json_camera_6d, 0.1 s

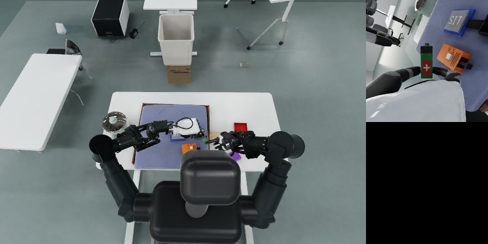R 125 110 1103, -89 17 42, 42 2 91, 16, tips 9 157 162, 7 190 171, -6 152 121, -27 157 118, -48 161 114. L 82 73 1062, 49 57 66, 87 -35 -35, 35, tips 37 124 188, 41 174 195, 43 128 145, 61 132 143, 79 133 137. Camera 1241, -1 -50 -86
{"right": {"position": [0.125, 0.110, 1.103], "rotation": [-0.144, -0.985, 0.091, 0.424, 0.022, 0.905], "gripper": 0.016, "thumb": [0.009, 0.157, 0.162], "index": [0.007, 0.190, 0.171], "middle": [-0.006, 0.152, 0.121], "ring": [-0.027, 0.157, 0.118], "little": [-0.048, 0.161, 0.114]}, "left": {"position": [0.082, 0.073, 1.062], "rotation": [-0.034, -0.746, 0.665, 0.871, -0.348, -0.346], "gripper": 0.035, "thumb": [0.037, 0.124, 0.188], "index": [0.041, 0.174, 0.195], "middle": [0.043, 0.128, 0.145], "ring": [0.061, 0.132, 0.143], "little": [0.079, 0.133, 0.137]}}

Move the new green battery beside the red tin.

{"right": {"position": [0.168, 0.110, 1.139], "rotation": [-0.354, -0.935, -0.024, 0.411, -0.179, 0.894], "gripper": 0.000, "thumb": [0.009, 0.157, 0.162], "index": [0.007, 0.190, 0.171], "middle": [-0.006, 0.152, 0.121], "ring": [-0.027, 0.157, 0.118], "little": [-0.048, 0.161, 0.114]}, "left": {"position": [0.078, 0.069, 1.059], "rotation": [-0.037, -0.748, 0.663, 0.871, -0.350, -0.346], "gripper": 0.041, "thumb": [0.036, 0.125, 0.188], "index": [0.041, 0.174, 0.195], "middle": [0.043, 0.128, 0.145], "ring": [0.061, 0.132, 0.143], "little": [0.079, 0.133, 0.137]}}
